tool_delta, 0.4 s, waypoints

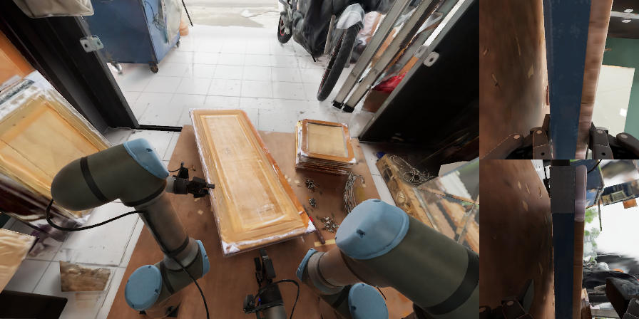R 79 818 202, -20 9 98, 16 -98 12, 87. L -126 820 486, 99 10 -4, 11 -99 11, 42. Camera 954, 0 77 63, 100 0 0

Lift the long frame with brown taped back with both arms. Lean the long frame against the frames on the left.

R500500541500500500501 L500500500500500500460
